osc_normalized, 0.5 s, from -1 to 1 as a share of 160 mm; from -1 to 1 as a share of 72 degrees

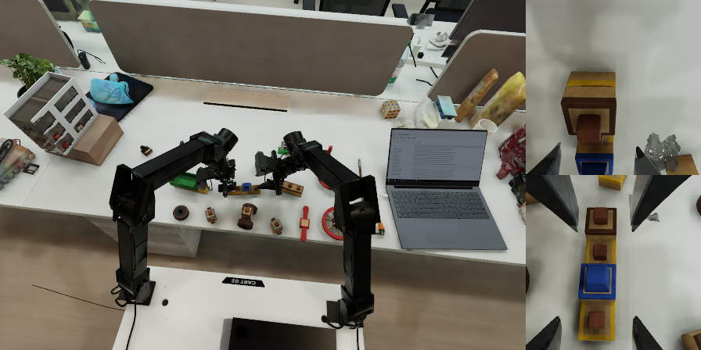R 379 -6 62, -12 74 -66, 99 17 1, 46. L 367 84 52, 5 -26 -96, 99 16 0, 47. Camera -101 -41 888, 52 3 -85, 9 -100 2

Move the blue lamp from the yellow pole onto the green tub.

[0.003, 0.000, -0.003, -0.001, -0.002, 0.001, -0.02, -0.007, -0.029, -0.078, 0.000, 0.001, -0.003, -0.02]
